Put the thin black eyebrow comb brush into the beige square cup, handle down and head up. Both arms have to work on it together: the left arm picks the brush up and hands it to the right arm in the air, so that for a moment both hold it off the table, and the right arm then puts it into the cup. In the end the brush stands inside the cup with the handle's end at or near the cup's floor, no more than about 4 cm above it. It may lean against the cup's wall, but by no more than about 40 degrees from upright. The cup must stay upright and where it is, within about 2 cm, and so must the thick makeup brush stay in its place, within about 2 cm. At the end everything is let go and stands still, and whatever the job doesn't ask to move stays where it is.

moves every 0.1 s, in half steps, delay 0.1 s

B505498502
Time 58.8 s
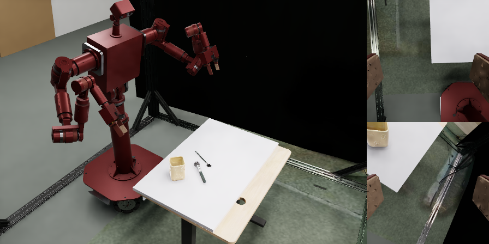C534 R430731569553577463497458409074e369741580 L550731737534591477442501419074e526730780 E500549

L498504501 B510497501
L498504501 B514495500
B517494500
B518493500
B518493500
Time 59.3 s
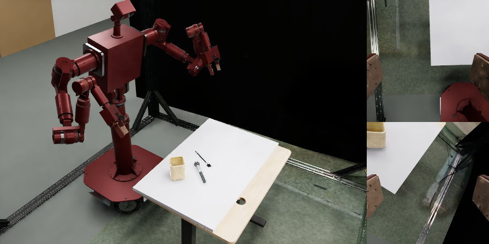C534 R432731566553576463497458409074e370741578 L552731734534591477442501419074e528730777 E500549

B519493500
B519494500
B519494500
B519494500
B518493500
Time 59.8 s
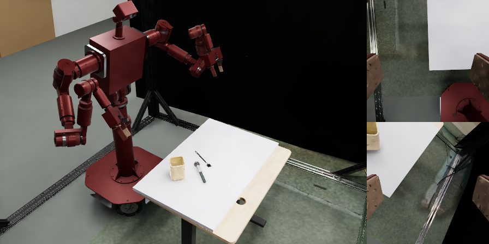C534 R435731561553576463497458409074e374741572 L555731729534591477442501419074e532730772 E500549

B518493500
B518493500
B518494500
B519494500
B519494500
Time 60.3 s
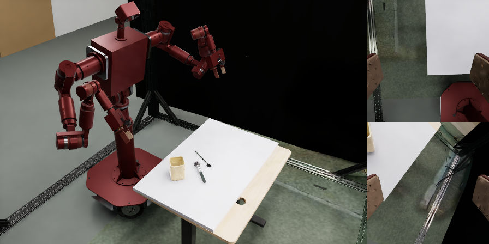C534 R439731556553576463497458409074e378741567 L559731724534591477442501419074e536730767 E500549

B519493500
B518493500
B518493500
B518494500
B518494500
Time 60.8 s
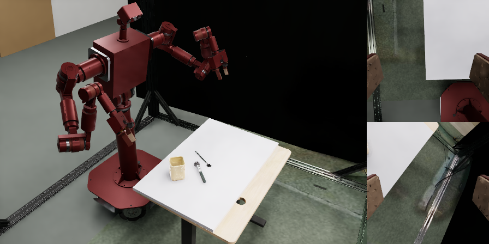C534 R443731550553576463497458409074e382741562 L563731718534591477442501419074e540730761 E500549

B519494500
B519493500
B519493500
B519493500
B518493500
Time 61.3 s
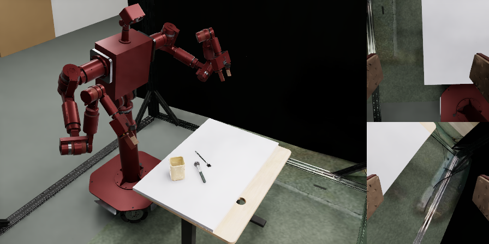C534 R446731545553576463497458409074e385741557 L566731714534591477442501419074e543730757 E500549

B518494500
B518494500
B518494500
B519494500
B519493500
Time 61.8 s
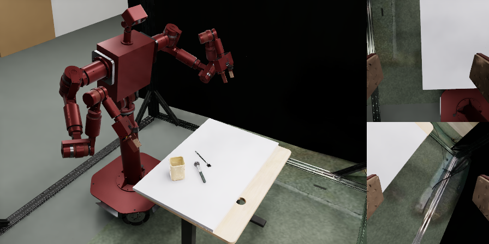C534 R450731540553576463497458409074e389741552 L570731709534591477442501419074e547730752 E500549

B519493500
B518493500
B518493500
B518494500
B518494500
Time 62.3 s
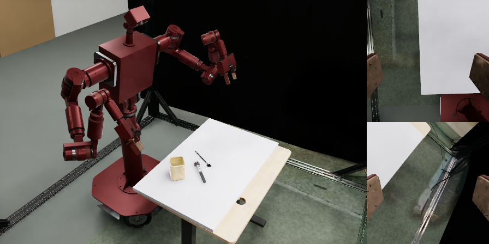C534 R454731535553576463497458409074e393741546 L574731703534591477442501419074e551730746 E500549

B519494500
B519493500
B519493500
B519493500
B518494500
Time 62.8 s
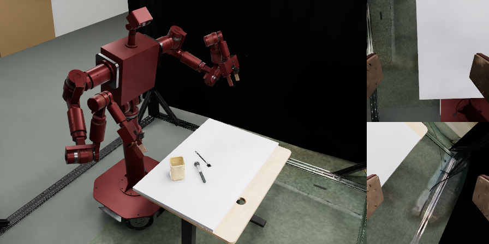C534 R458731530553576463497458409074e397741541 L578731698534591477442501419074e554730741 E500549

B518494500
B518494500
B518493500
B519493500
B519493500
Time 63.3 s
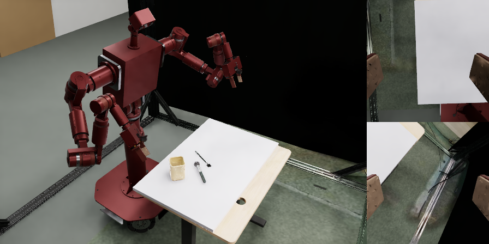C534 R461731525553576463497458409074e400741537 L581731693534591477442501419074e558730737 E500549

B519493500
B518494500
B518494500
B518494500
B518494500
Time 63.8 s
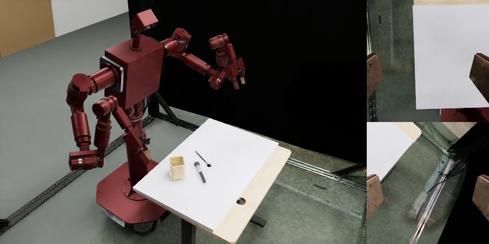C534 R465731520553576463497458409074e403741532 L585731688534591477442501419074e561730732 E500549

B514495500
B509496500
B505498500
hold
hold
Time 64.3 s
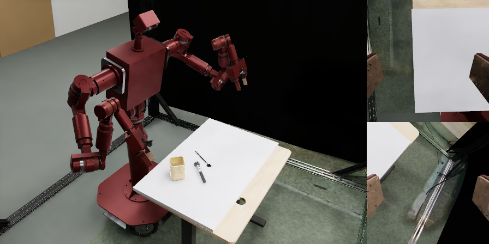C534 R467731517553576463497458409074e406741529 L587731685534591477442501419074e564730728 E500549

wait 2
L494506492
L485512483
L465526466504502502500
L447536452505506504500e489508485
L434548439508510507500e487508482
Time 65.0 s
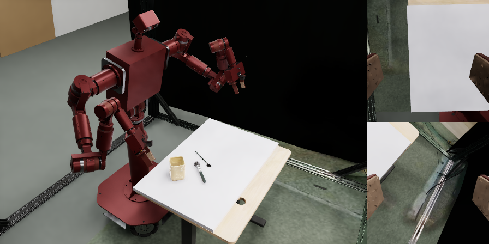C534 R467731517553576463497458409074e406741528 L582735680533592478441502419074e561732724 E500549

L429556433513514511500
L425560428513516511488
L423562428513514511489
L424564429513514511488
L427564430510516510490e474508464
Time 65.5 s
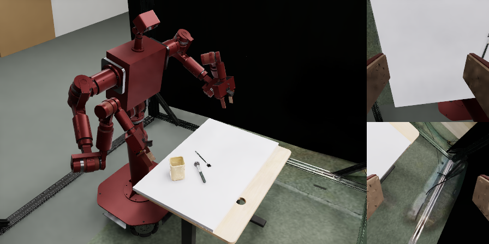C534 R467731517553576463497458409074e406741528 L562750661522596485431505428059e554736715 E500549

L425570431511516512488e474508467
L427572434511514512490
L430574435511514512492
L431578436511516512494
L434584439509516513500
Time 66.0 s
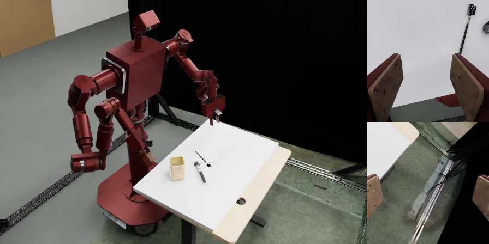C534 R467731517553577463497458409074e406741528 L543770643510599493421504439038e545739705 E500549

L436588443509514513500
L448588452507510510500
L454590457505510506500
L465584469504506505500e481504487
L476576478e488502494
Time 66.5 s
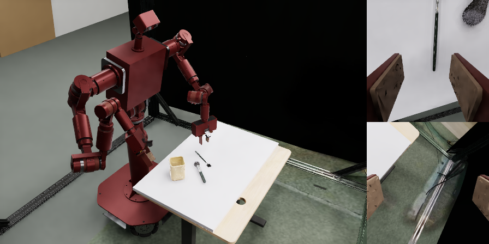C534 R467731517553577463497458409074e406741528 L528793629501600499414500448038e535742697 E500549

L486566488
L490556493
L495538496
L497520500
L500510500e508494501
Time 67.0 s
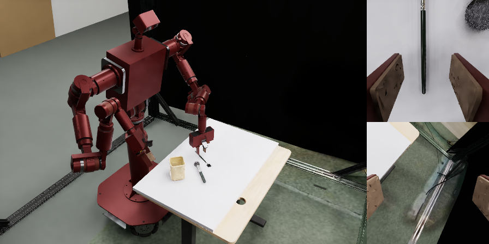C534 R467731517553577463497458409074e406741528 L526808627500600500415500448038e532744697 E500549

Le510492500
hold
hold
hold
L502506503500500500488
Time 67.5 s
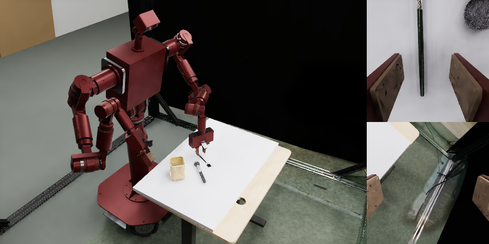C534 R467731517553577463497458409074e406741528 L525809626500600500414500449038e532743697 E500549

L507512507499500498488
L509524506499500498492
L506536505500500500495
L501530502
L500522500e507496500
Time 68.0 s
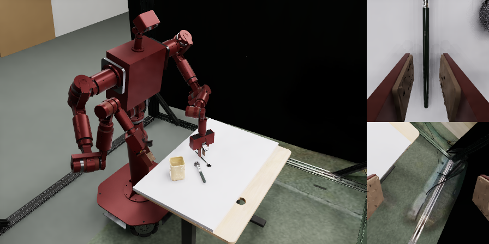C534 R467731517553577463497458409074e406741528 L527814627500600499414500448021e532745699 E500549

L500510500e509492499
hold
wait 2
L498502501
L501504502502502499500
L501506502
